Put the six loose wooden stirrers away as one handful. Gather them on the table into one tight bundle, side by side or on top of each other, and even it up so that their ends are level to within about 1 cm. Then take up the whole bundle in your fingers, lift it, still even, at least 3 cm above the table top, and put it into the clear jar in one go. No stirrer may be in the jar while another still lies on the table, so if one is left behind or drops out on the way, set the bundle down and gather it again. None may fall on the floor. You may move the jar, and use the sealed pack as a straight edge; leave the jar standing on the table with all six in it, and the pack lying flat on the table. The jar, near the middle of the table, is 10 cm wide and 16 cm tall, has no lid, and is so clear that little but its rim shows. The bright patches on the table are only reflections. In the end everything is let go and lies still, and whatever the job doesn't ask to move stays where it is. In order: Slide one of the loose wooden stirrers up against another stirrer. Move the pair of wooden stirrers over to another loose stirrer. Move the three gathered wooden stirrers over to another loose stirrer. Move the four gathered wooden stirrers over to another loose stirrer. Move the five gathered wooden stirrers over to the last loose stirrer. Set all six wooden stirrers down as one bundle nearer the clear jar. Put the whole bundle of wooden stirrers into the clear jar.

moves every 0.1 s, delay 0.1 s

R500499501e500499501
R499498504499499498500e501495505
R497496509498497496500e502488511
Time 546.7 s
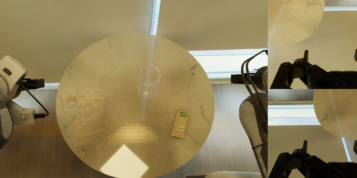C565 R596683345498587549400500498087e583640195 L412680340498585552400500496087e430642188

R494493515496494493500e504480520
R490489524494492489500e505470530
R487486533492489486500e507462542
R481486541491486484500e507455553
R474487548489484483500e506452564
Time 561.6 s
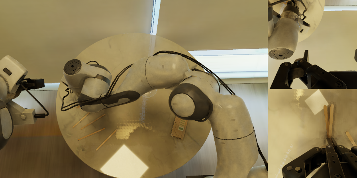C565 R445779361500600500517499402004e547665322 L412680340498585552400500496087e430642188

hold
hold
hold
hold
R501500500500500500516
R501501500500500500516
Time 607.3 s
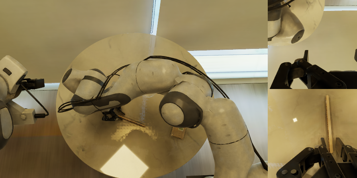C565 R487779342560576475462500408026e541666318 L412680340498585552400500496087e430642188

R500503498
R500503498
R500503498
R500503498
R500503498
R500503498
R500503498
R500501498500500500481
R500500498500500500481
R500500499500500500484
R501501501500500500494
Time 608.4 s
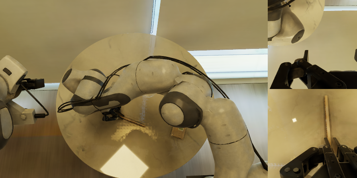C565 R487779341560576475461499408006e540666318 L412680340498585552400500496087e430642188

R501500502501500500493
R501501502501500500493
R501500502501500500494
R501500503501500500495
R501495502501500500495
R501490502
R501478502
R501465502
R502450503
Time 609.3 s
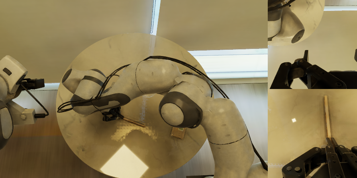C565 R487779341559576474461499408005e541665318 L412680340498585552400500496087e430642188

R504436504
R507423506504500506495
R510417507507502513495
R516415509510503518495
R523417511513503521495
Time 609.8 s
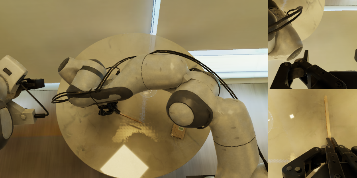C565 R483761343552581473458497409005e546656315 L412680340498585552400500496087e430642188

R530421512515503521495
R534427511516503520495
R538432513517503519495
R540437515518503518495
R543442519519503517495
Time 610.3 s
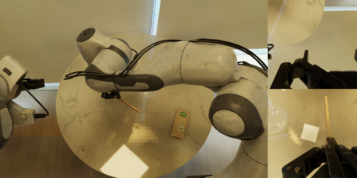C565 R485732352517597482452492413005e566630299 L412680340498585552400500496087e430642188

R546446522519503516495
R549452526520504514495
R552458530520505513495
R551468531520505512495
R550475531519505510495
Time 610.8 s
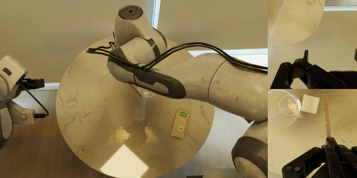C565 R493714363491599496448492415005e572617276 L412680340498585552400500496087e430642188

R545483526516504508495
R540490523514503507495
R535495520512502506495
R530498517510502505495
R526500513509502503495
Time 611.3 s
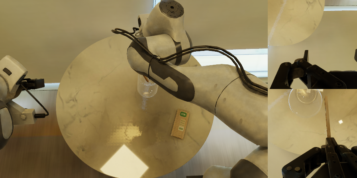C565 R505707377473595513444495417005e571615264 L412680340498585552400500496087e430642188

R522500509508501502495
R517501503506500500495
R516501500506500501495
R514501499507501502495
R514501500508501503495
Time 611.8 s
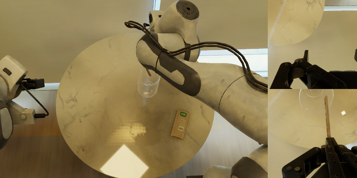C565 R509706383466592519443496418005e572615263 L412680340498585552400500496087e430642188

R515502499508501502495
R514502499508501502495
R513502498508501502495
R511502495506500500495
R510502492504500498495
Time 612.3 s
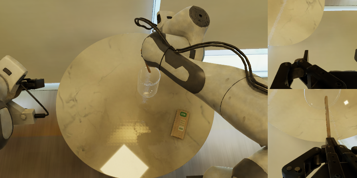C565 R511707386460588525441496419005e572615262 L412680340498585552400500496087e430642188

R508501491503499497495
R507500491503499497495
R507500491503499497495
R507501491503499497495
R506501492503500497495
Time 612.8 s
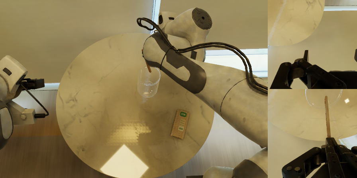C565 R512707386460588526441497419005e572615261 L412680340498585552400500496087e430642188

R504500493502500497495
R503500496
hold
hold
R499501502
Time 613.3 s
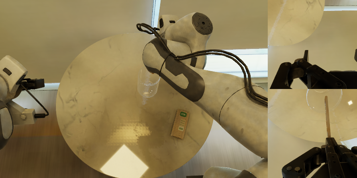C565 R514707383462588528441501419005e571615257 L412680340498585552400500496087e430642188

R498501503
R498501503
R498501503
R498501503
R498501503
R498501503
R498501503
R499500503
R499499502
hold
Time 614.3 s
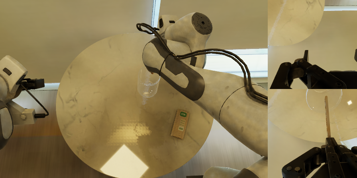C565 R513707383462588528441500419005e571615258 L412680340498585552400500496087e430642188

hold
hold
hold
hold
hold
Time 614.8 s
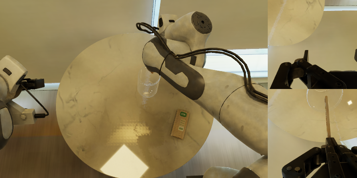C565 R513707384462588528441500419005e571615259 L412680340498585552400500496087e430642188

hold
R500515500
R500530501
R501530501
R501539500
R501544500
R501549499
R501541499
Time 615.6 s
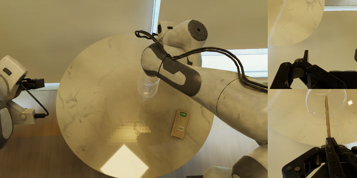C565 R513718384462588528440499420005e572615265 L412680340498585552400500496087e430642188

R501543498
R500544499
R500547498
R500538498
R500535498
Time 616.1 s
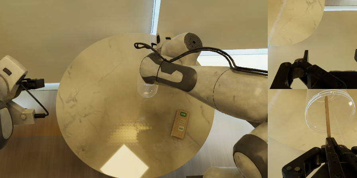C565 R513734385462588528440499420005e575617277 L412680340498585552400500496087e430642188

R500531498
R500528498
R500526497
R501520496
R502518496
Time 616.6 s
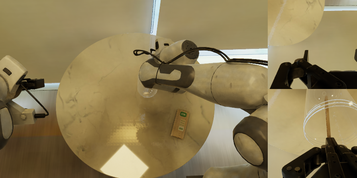C565 R513742385462588527440498420005e577619284 L412680340498585552400500496087e430642188

R502516496
R502515496
R502515496
R503514496
R503514496
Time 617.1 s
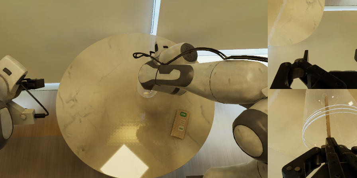C565 R512746385461588527440498420005e577621289 L412680340498585552400500496087e430642188

R504514496
R504511496
R504509496
R504507496
R504506496
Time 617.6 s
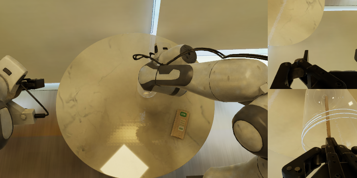C565 R512748385461588527440498420005e578622291 L412680340498585552400500496087e430642188

R504505496
R504505496
R504505496
R504504497
R503502498
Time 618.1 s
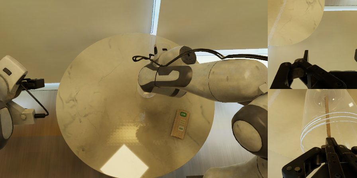C565 R512749384462588528441500419005e578622291 L412680340498585552400500496087e430642188

R502500500
R501499500
hold
hold
R500499500500500501514
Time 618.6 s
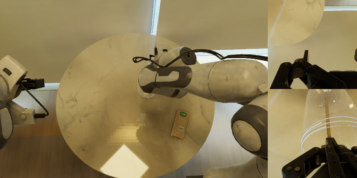C565 R513750384462588528441500419005e577622291 L412680340498585552400500496087e430642188

R500499500500500501509
R500498500500501501508
R501497499
R504489496
R507481493
